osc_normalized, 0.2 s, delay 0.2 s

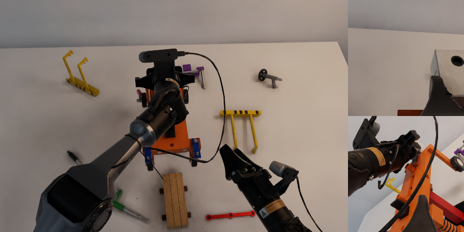R 317 -111 181, 91 42 -6, 21 -57 -79, 50. L 563 38 177, 86 7 -50, 8 -100 -1, 36. Camera 15 26 813, 54 -2 -84, -3 -100 0

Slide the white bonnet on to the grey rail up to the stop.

[0.000, 0.000, 0.000, 0.000, 0.000, 0.000, -0.02, -0.011, -0.002, 0.001, 0.000, 0.000, 0.000, 1.00]
